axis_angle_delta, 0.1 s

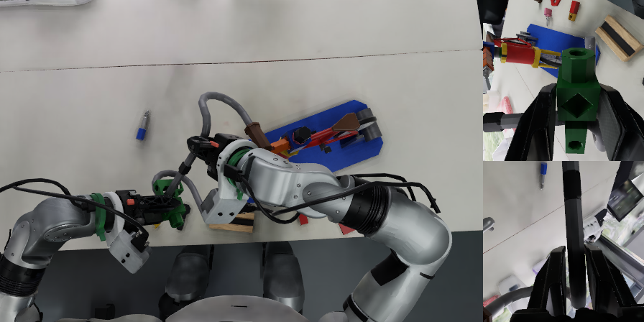R 289 69 270, 39 63 -68, -9 76 65, 12. L 193 117 203, 12 -75 -65, -48 53 -70, 26. Camera 176 -7 862, 15 2 -99, 3 -100 -1

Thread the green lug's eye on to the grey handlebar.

right position: -0.8 0.6 -0.4; rotation: 0.18 -0.27 0.95 7.7; gripper: 0.0
left position: 0.1 -0.8 1.1; rotation: -0.57 0.77 0.30 10.6; gripper: 0.0
